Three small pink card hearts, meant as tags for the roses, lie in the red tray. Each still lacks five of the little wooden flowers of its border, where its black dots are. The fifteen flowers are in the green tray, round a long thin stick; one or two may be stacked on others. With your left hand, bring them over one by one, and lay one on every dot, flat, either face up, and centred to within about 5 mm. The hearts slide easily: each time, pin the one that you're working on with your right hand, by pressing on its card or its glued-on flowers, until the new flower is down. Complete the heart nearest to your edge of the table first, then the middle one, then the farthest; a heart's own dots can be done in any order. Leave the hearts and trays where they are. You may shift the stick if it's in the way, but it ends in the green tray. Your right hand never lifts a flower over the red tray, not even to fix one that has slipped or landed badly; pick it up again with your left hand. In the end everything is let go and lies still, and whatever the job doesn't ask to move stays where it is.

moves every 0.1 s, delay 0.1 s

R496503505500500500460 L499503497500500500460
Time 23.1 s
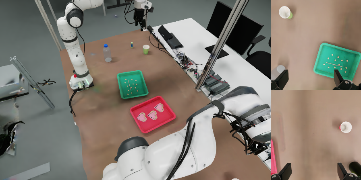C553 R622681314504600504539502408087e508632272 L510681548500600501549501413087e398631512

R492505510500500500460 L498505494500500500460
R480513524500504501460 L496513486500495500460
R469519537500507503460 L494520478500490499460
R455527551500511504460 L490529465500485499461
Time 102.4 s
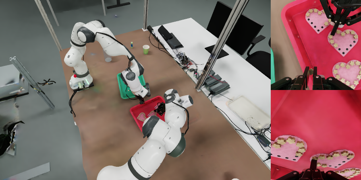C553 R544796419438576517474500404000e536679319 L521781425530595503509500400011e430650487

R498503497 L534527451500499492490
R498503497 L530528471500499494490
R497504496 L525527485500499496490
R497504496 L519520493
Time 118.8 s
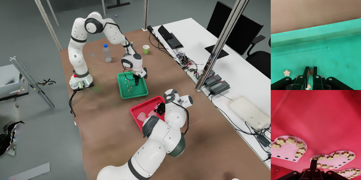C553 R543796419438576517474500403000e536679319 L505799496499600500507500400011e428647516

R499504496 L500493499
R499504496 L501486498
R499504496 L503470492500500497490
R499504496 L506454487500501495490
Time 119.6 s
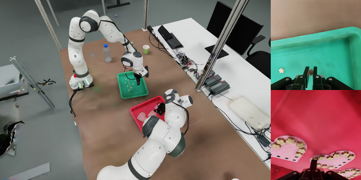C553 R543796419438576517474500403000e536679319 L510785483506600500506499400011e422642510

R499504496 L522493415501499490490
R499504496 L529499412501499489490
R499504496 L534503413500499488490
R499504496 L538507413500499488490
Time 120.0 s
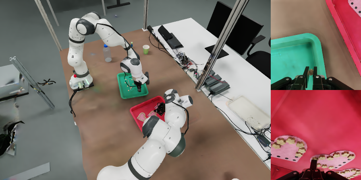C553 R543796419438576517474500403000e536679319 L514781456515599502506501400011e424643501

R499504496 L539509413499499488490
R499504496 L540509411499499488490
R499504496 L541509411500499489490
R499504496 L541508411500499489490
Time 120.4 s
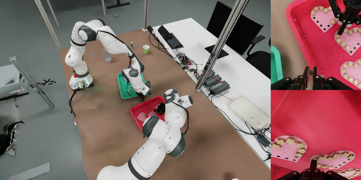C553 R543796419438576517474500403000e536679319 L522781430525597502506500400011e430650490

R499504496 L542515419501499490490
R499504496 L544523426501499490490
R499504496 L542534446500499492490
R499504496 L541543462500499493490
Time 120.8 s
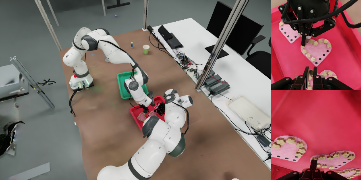C553 R543796419438576517474500403000e536679319 L530784407533594502506500400011e436661478

R499504496 L535541479500499495490
R499504496 L531535489500499496490
R499504496 L524524493500499496490
R499504496 L520515494499500496490
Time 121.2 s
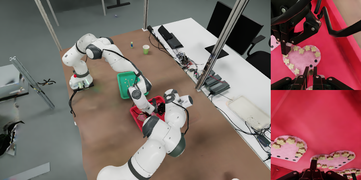C553 R543796419438576517474500403000e536679319 L536795404534594503508501400011e441671473

R499504496 L515508493499500496490
R499504496 L511504493499500496490
R499504496 L509502494499501497490
R499504496 L508502495499501497490
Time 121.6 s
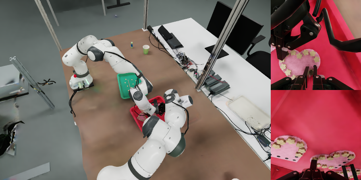C553 R543796419438576517474500403000e536679319 L538796403534594503508501400011e443674472

R499504496 L507502496500501497490
R499504496 L507503496
R499504496 L506503496
R499504496 L504503496
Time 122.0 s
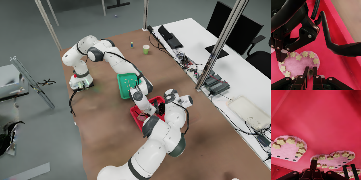C553 R543796419438576517474500403000e536679319 L539796403536593504507501400011e443674471

R499504496 L503502497
R499504496 L502501498
R499504496
R499504496
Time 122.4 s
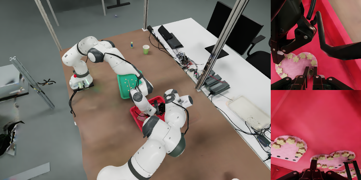C553 R543796419438576517474500403000e536679319 L540797402537593503507501400011e443675471

R499504496
R499504496
R499504496
R499504496 L499499501500500500514
R499504496 L499499501500500500505
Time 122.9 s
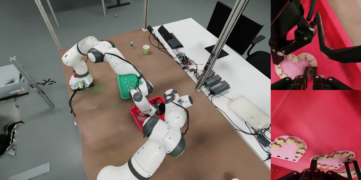C553 R543796419438576517474500403000e536679319 L540797402537593503507500400011e443676471

R499504496
R499504496
R499504496
R499504496
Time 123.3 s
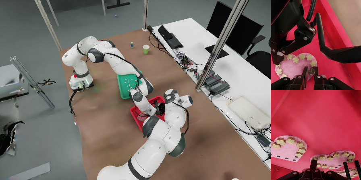C553 R543796419438576517474500403000e536679319 L540797402537593503507500400016e443675471

R499504496
R499504496
R499504496
R499504496
R499504496
R499504496 L496493501
R499504496 L493486502
R499504496 L484472509500500502500
R499504496 L474459518500500504500
R499504496 L463459539500500507500
R499504496 L456463560500500509500
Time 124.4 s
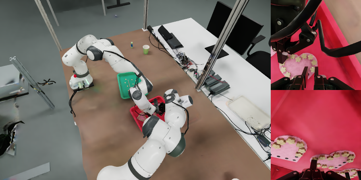C553 R543796419438576517474500403000e536679319 L538789403537593502507499400016e440669475

R499504496 L451476582500500512517
R499504496 L448487594500501513517
R499504496 L446494597499502513513
R499504496 L445497596499503513505
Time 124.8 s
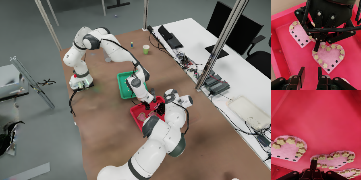C553 R543796419438576517474500403000e536679319 L529784428528596503509500400033e435655487

R499504496 L445496593499503513500
R499504496 L446494591499503512500
R499504496 L448492589498503512500
R499504496 L449492588498503511500
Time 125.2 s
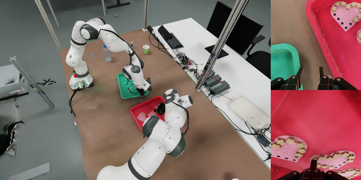C553 R543796419438576517474500403000e536679319 L516785457516599502510501400033e427646500

R499504496 L451492587498503510500
R499504496 L452493585499503509500
R499504496 L456501576499503509500
R499504496 L460509566499504508500
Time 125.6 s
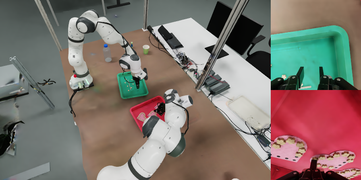C553 R543796419438576517474500403000e536679319 L505785485506600502510501400033e420640508

R499504496 L469522545498504507500
R499504496 L477532529498503506500
R499504496 L486533512498503503500
R499504496 L493532502498504502500
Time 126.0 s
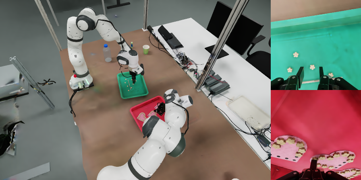C553 R543796419438576517474500403000e536679319 L497792499500600502510502400033e418640513

R499504496 L498526497498504501500
R499504496 L500519495498503501500
R499504496 L502512495
R499504496 L504506496
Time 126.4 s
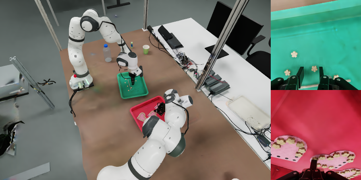C553 R543796419438576517474500403000e536679319 L495798499500600500508500400033e422642514

R499504496 L505503496
R499504496 L505502496
R499504496 L505502496
R499504496 L505502497
R499504496 L504503497
R499504496 L503503499
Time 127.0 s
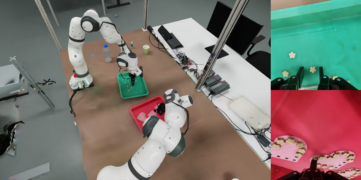C553 R543796419438576517474500403000e536679319 L496798498500600500507500400033e423643515

R499504496 L502503500
R499504496
R499504496
R499504496
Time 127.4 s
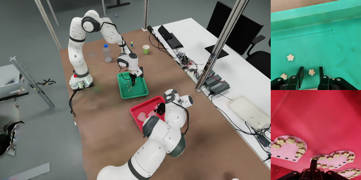C553 R543796419438576517474500403000e536679319 L497799498500600499507499400033e424643515

R499504496
R499504496 L499499500
R499504496 L498499500
R499504496 L498498500
R499504496 L498497500
R499504496 L498497500501500500467
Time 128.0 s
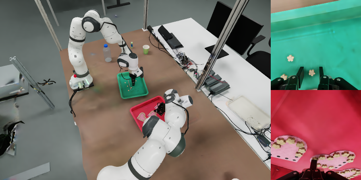C553 R543796419438576517474500403000e536679319 L497799498500600499506499400033e424643515

R499504496 L498497500501500500467
R499504496 L498497500500500500470
R499504496 L498498501500499501480
R499504496 L498498502500499501489
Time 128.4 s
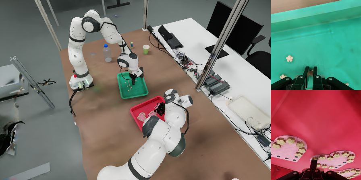C553 R543796419438576517474500403000e536679319 L497799497500600499506499400011e424643515

R499504496 L498498502500499501489
R499504496 L498498502500499500489
R499504496 L498498501
R499504496 L498498501
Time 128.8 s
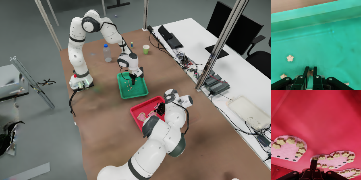C553 R543796419438576517474500403000e536679319 L497799498499600500506500400011e424643515

R499504496 L498498500
R499504496 L498498499
R499504496 L498491498
R499504496 L498485498
